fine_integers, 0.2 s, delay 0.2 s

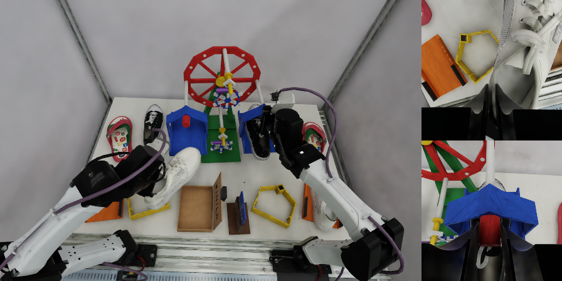R 407 -161 307, 96 9 -27, 9 -100 0, 26. L 166 211 269, 59 -10 -80, -33 -93 -13, 5. Camera -127 33 931, 57 0 -82, 3 -100 3
40661,-16133,30730,-24541,-1074,-18669,2599,16592,21080,26932,-29071,5717,-9887,536

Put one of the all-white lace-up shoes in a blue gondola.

40661,-16132,30740,-24541,-1080,-18673,0,17822,17911,26110,-29017,2916,-9474,0
